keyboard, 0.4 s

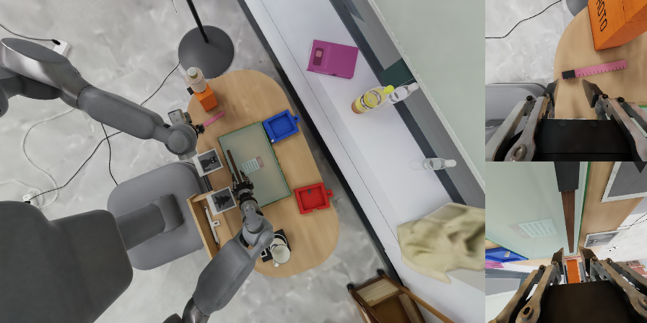R -25 771 -3, -25 74 63, -93 0 -37, 33. L -219 779 201, -12 93 36, 94 -1 35, 46. Camera 841, 0 100 6, 100 0 0

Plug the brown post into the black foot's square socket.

R> a8 f15 w11
